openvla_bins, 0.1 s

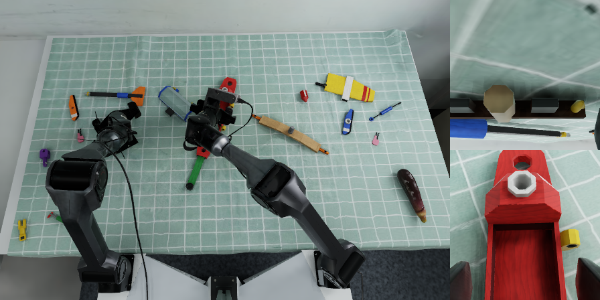R -22 -142 989, 22 -40 89, 95 30 -10, 65. L -368 -118 1015, -39 -32 86, -85 49 -20, 94. Camera 928, 0 -36 -93

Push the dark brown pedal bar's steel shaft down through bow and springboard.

128 128 128 128 128 128 160 128 128 128 128 128 128 233
